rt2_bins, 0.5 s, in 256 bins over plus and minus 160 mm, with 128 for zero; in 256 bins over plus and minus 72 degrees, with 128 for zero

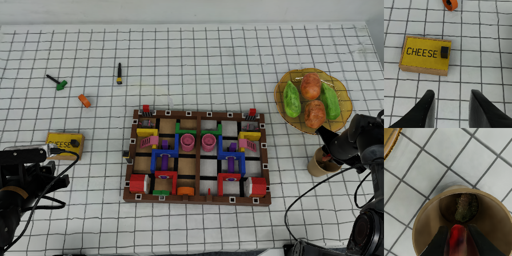R 257 -403 104, 10 -11 -99, -80 -60 -1, 13. L 206 300 234, 68 2 -74, 4 -100 0, 24. Camera 0 -2 866, 42 -3 -91, -4 -100 2

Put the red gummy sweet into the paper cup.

0 128 128 128 128 128 128 255 128 128 128 128 128 128 196
